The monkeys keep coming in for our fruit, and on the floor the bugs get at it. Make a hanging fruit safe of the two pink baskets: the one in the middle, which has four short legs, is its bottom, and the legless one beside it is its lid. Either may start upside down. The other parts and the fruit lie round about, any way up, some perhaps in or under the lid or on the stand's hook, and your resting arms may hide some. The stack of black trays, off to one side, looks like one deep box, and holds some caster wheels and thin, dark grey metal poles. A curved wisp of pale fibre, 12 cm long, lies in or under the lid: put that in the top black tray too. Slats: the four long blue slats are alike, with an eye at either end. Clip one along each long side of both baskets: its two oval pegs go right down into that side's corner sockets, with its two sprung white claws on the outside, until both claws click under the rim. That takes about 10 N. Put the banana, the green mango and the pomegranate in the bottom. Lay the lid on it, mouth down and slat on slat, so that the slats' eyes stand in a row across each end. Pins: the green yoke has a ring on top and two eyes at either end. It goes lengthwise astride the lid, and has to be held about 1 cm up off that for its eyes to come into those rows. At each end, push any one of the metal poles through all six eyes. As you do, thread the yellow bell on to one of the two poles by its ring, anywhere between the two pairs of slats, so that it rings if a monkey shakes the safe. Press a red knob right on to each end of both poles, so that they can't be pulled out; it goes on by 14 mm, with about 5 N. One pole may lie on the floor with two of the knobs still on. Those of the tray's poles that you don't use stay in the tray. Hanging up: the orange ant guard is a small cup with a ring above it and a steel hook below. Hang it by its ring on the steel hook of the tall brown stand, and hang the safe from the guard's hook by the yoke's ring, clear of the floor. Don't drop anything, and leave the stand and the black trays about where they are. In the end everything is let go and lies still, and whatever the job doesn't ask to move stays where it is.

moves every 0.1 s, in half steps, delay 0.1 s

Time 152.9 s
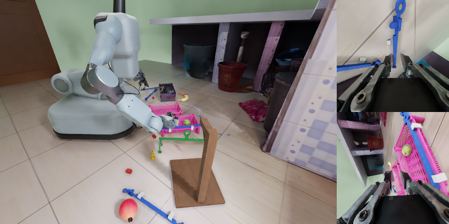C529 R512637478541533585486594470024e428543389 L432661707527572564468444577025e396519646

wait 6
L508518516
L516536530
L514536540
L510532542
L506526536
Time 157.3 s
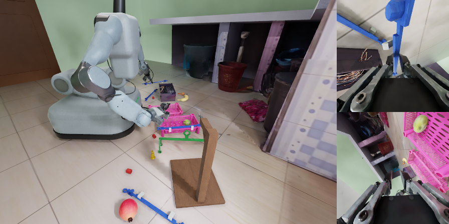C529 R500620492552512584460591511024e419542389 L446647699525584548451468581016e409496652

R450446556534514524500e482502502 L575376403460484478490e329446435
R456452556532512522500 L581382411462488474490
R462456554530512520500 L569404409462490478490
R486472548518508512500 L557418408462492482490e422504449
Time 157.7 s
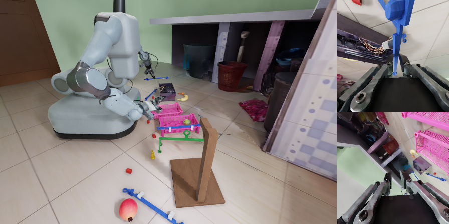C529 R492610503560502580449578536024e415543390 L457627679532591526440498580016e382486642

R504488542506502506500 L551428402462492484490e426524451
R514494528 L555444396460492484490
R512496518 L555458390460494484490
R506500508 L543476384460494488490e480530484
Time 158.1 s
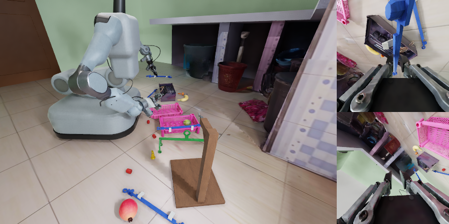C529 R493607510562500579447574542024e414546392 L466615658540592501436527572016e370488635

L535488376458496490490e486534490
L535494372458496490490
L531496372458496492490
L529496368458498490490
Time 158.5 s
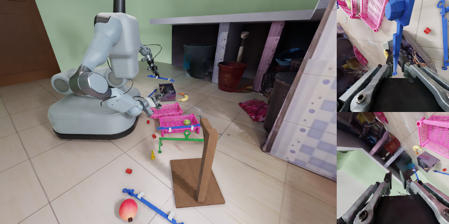C529 R493607511562500579447574542024e414547393 L473612632547585475436552557016e369493634

L525494368458498490490
L521492366458498492490e526508522
L521488366458498492490e534508528
L515490366458498492490
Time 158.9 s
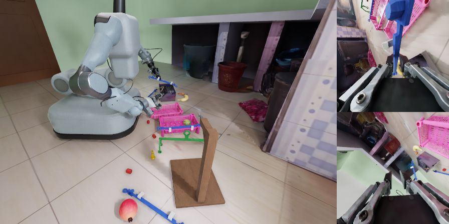C529 R493607511562500579447574542024e414547393 L479610605553570452439571536016e373496637

L515490368458498492490
L519486368458498492490e548534530
L519484368458496494490e556540532
L513486368458496496490
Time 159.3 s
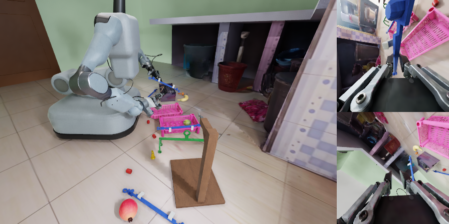C529 R493607511562500579447574542024e414547393 L483608582558552437443581515016e379501641

L515482368456496496490
L519480370454494496490
L519482372454494496490
L521482372456494496490e498618450
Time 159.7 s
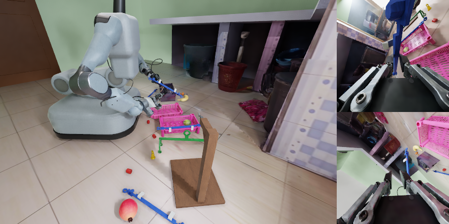C529 R493607511562500579447574542024e414547393 L486604551562525426445582483016e385520640

L523482372456494496490e502618440
L519486390462494498490
L517494410468494498490
L516498440480496498490
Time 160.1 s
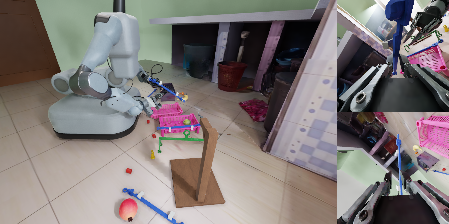C529 R493607511562500579447574542024e414547393 L490600527566502425448574457016e384541628

L510502462488498498490e524534486
L506502484494500500490e524514504
L500504494
hold
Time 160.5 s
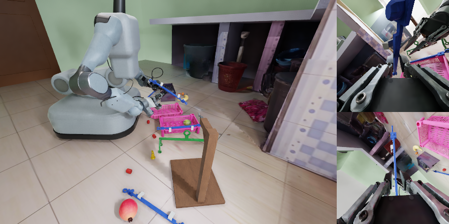C529 R493607511562500579447574542024e414547393 L492599520567495426450570450016e386549623

hold
hold
R514498522502502500500
R528498542504504500500
R530494544
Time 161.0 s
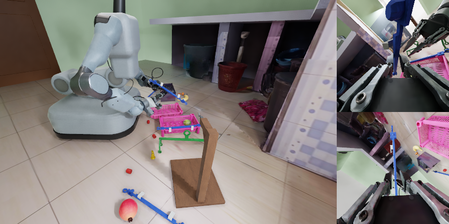C529 R495608513563500578447573543024e414549394 L492599520567495426449570450016e386549623

R528498534
R526500528
R524498526e496524522
R516498518e490518518
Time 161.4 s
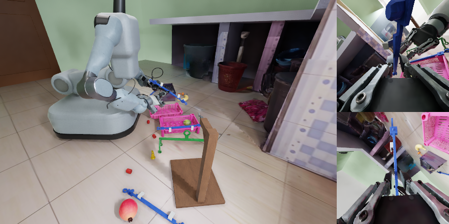C529 R500607520563499578447573544024e416554399 L492600520567495425449570450016e386549623

R508498512
R502500506500502500476
R500500502500502500476
R498500502500500500486
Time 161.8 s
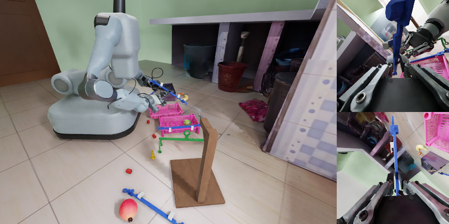C529 R503607522564499577448573544011e415557401 L491600520566495425449570450016e386549623

R500498502500500500493
R500498500500500500493
R500498500500500500493
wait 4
L500500500500500500514
L500500500500500500509
L500500500500500500507
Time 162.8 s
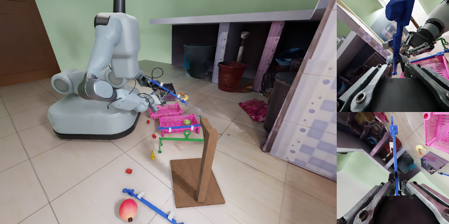C529 R503607522564499577448573544008e415557401 L491600520566495425449570450020e386549624

hold
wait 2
L476502526
L454504552
R502506500492496498493 L475520572510500504529
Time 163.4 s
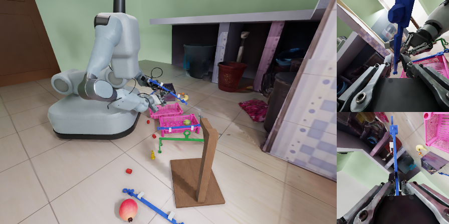C529 R503607522564499577448573544008e415556401 L489599523566494426450570450024e386546626

R504512500482492494493 L509526578516500506529e541446564
R510518496470488490493 L551530588524502506520e567448571
R512522496464486488493 L571536587530504508506
R514522496462486488493e516484484 L583536591534502508500
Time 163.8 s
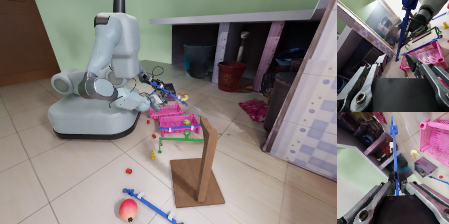C529 R503610522560508580448579531008e417555399 L490605538566506425446573458052e392537636

R512522498462484488493e514486488 L583536593534502510500
R516520496462484488493 L583538595534502510500
R518520494462486488493 L583540597536502510500
R516518496462486488493 L579544599538502510500
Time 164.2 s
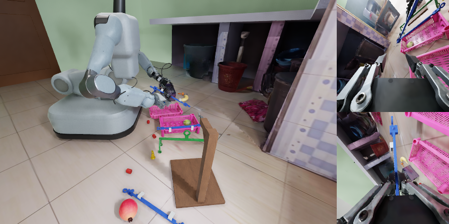C529 R506617521551529581454589497008e421551395 L509615560563532429438576480053e405528645

R512520498462484488493 L577544599538502510500
R514520498462484486493 L573546601540502512500
R514522496462484488493 L571546601540502512500
R512522496462486488493 L567546597540502512500
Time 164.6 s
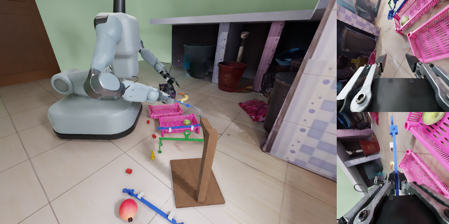C529 R508623519546548575463587467008e427550394 L523626580557557441431573503053e414526648

R514520498462486488493e524512512 L563550597542500512500
R512520500462484488493 L557548594540500512500
R514518500462484488493 L551548590540502512500
R514520500462484488493 L545548586542502512500
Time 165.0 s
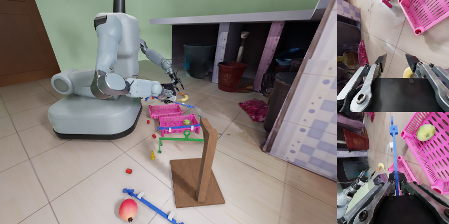C529 R511629517543565563475575439008e433552397 L534637600550577461425561525053e421531647

R512522500464484488493 L539548580540500514500
R512524498462484490493 L529550574540500514500
R512524498462484490493 L523550574540502514500
R514524498462484488493e534528540 L519552564538502514500
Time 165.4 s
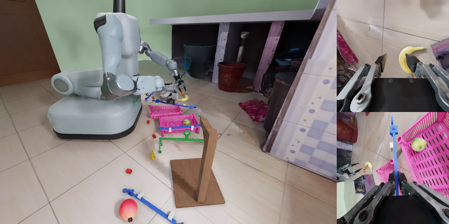C529 R513634516542577547488556418008e441555402 L541648618541590487420542543053e430539643

R512528494460484488493e532528544 L518552560536500512500
R512528496460486490493 L514550534520500506500
R514528494460486488493 L514546516508500502500
R514528494462484488493 L508534510
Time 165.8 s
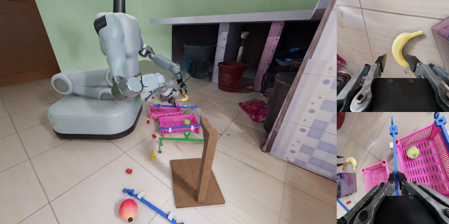C529 R515639515544584530500534406008e448560410 L544657627535593505418528550053e438545638

R512530494460484490493 L508522502
R512532494466488492493 L504510502
R510534496474490492493 L502504500
R508544490482494496493e498516526
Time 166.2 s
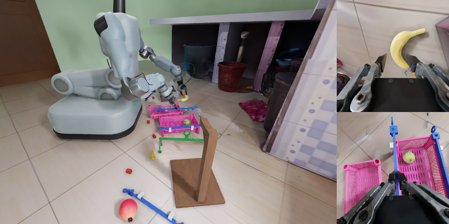C529 R518645515549586511512506401008e455565420 L545662629535594507418527551053e440548635

R504548494492496498493e490516520
R500538494
R500526494
R502510498
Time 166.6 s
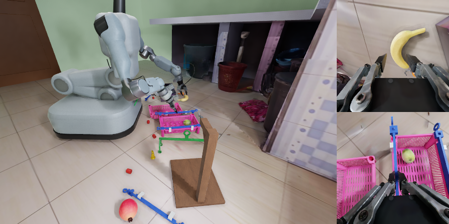C529 R518653514550586508515500401008e454567424 L545662629535594507418527551053e440548635

R500504498
hold
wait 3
R500504498 L506522504496502500500
R500508500 L514546508494504500500
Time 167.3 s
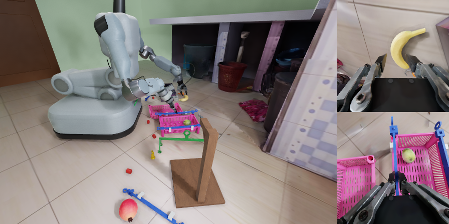C529 R518654514550586507515500401008e454567424 L546662628535593506419528551053e441549634

R498510500 L510548512
R498510502 L508536512
R500510500 L510528508
R500510502 L510528506
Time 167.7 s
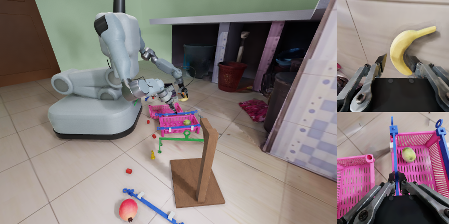C529 R518655514550586507515500401008e454567424 L548670629535594503419528552053e444552631

R500510500 L506522504
R500510500 L502514504
R500508498 L502506504500500500460
R500504498 L500502502500500500460
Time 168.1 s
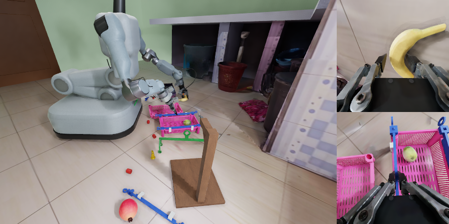C529 R518657514550586508515500401008e454568425 L550674629535594503419528552053e447554628

L500500500500500500460
L500500500500500500465
L500500500500500500465
L500500500500500500465
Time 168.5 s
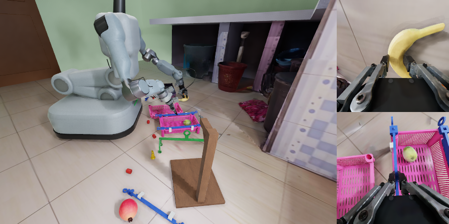C529 R518657514550586508515500401008e454568425 L550674630535594503419528552035e447554628

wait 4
R498506498 L500470500
R498510498 L502440498500502500490
R498514498 L514430482500514498490
R498512498 L520440460500526498490
R498514498 L517454438502538498490
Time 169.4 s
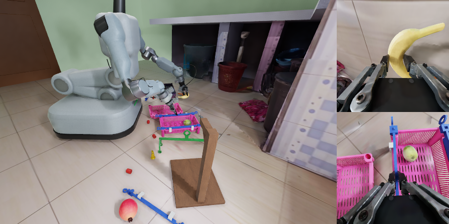C529 R518659514550586508515500401008e454568425 L550665628535594501423528557035e445550632

R498512500 L517458432502544498490
R498510500 L503460418502544498490
R496512500 L491460414502544498490
R496512500 L473462400502544500490
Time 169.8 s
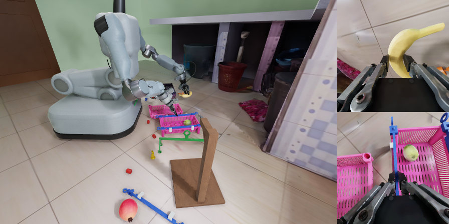C529 R519660514551586508515500401008e454568426 L552656614535594492444527578035e446546635

R494510498 L465460396502544498490
R492510496 L453460388502544498490
R490510496 L441464386502544500490e498470520
R490510496 L433466385500542500490e500470520
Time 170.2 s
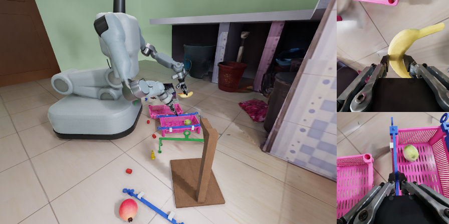C529 R519660514551585508515500401008e454568426 L544649594531594484471526592035e444542638

R492510496 L431464389500540498490
R492510496 L423468389500536500490
R490510496 L417472391500534500490
R490510496 L427476407500528500490
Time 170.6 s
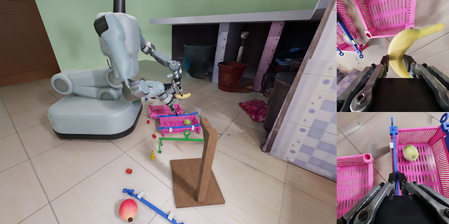C529 R519660514551585508515500401008e454568426 L532643575527594478493525597035e444539641

R492510496 L437480423500524500490e510490504
R492510496 L458484446500516500490e516486504
R492510496 L472488466502512500490
R490510496 L490492486
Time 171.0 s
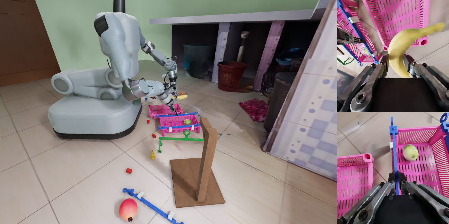C529 R519660514551585508515500401008e454568426 L519640558523594474511524596035e445537641

R490510496 L496496492
R492510496
R492510496
R490510496
R492510496
R492510496
R490510496
R490510496
R492510496
R492510496
R490510496
R490510496
R494506496500500502514
R496502498500500502508
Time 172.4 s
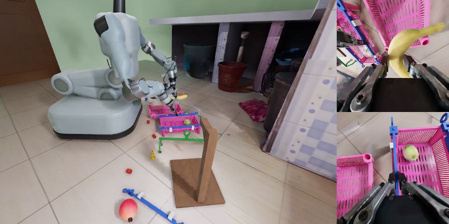C529 R519660514551585508515500401008e454568426 L518639557522594474512524596035e446537641

R498498498498500500505
R504490504
R500486506 Le512484506
R498484504 Le516480506
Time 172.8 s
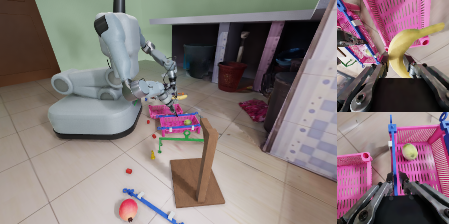C529 R519660514551586506515499401016e454568426 L518639557522594474512524596035e446537641

R484462502 L500500504
R472440498
R474434474506504500540
R482438442508510498540
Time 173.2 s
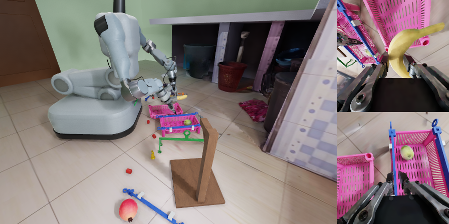C529 R515653512551586506514499401021e452566422 L518639557522594474512524596035e448535642

R495446404508516496540e443464416
R497448394512518496540e433454411 Le512486504
R493458382510518496539 Le514484504
R485466384508514496526
